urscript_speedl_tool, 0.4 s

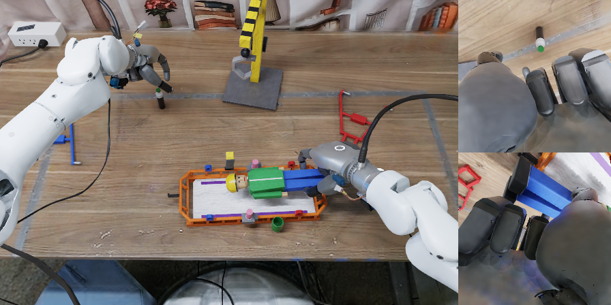R 174 795 407, -23 97 1, 4 2 -100, 41, tips -37 -144 229, -34 -195 230, -10 -145 132, 11 -149 125, 27 -153 115. L -156 753 654, 33 94 -10, -28 20 94, 42, tips -31 140 237, -31 190 236, -4 146 139, 19 148 135, 33 153 123. Camera 879, 0 86 52, 100 0 0

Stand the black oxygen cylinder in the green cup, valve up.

speedl(in_tool([-0.116, 0.006, 0.081, -0.01, -0.02, 0.01]), a=5) # right
rq_move(255) # right
set_thumb([0.000, 0.000, 0.000]) # right
set_index([0.000, 0.000, 0.000]) # right
set_middle([0.000, 0.000, 0.000]) # right
set_ring([0.000, 0.000, 0.000]) # right
set_little([0.000, 0.000, 0.000]) # right
speedl(in_tool([0.021, 0.082, -0.007, -0.41, 0.16, 0.18]), a=5) # left
rq_move(134) # left
set_thumb([0.000, 0.000, 0.000]) # left
set_index([0.000, 0.000, 0.000]) # left
set_middle([0.000, 0.000, 0.000]) # left
set_ring([0.000, 0.000, 0.000]) # left
set_little([0.000, 0.000, 0.000]) # left
